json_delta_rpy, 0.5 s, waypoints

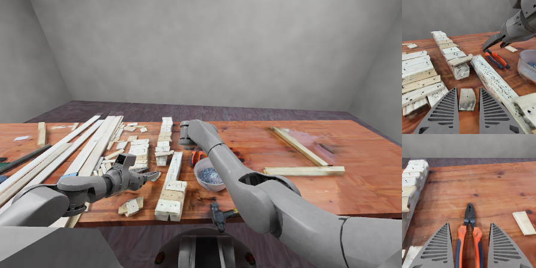R 476 47 51, 71 -6 -70, -8 -100 0, 88. L 291 248 49, 78 -31 -54, -37 -93 0, 47. Base. Camera -241 27 580, 85 0 -53, 0 -100 1

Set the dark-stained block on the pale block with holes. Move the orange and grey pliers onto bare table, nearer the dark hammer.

{"right": {"position": {"x": 3.2, "y": 0.3, "z": -5.9}, "rotation": {"roll": 0.2, "pitch": -0.5, "yaw": 0.0}, "grip": 0.75}, "left": {"position": {"x": 0.4, "y": 2.6, "z": -10.3}, "rotation": {"roll": 0.2, "pitch": 0.4, "yaw": 0.1}, "grip": 0.41}, "base": {"forward": -0.3, "left": 0.6, "turn_left": 0.0}}
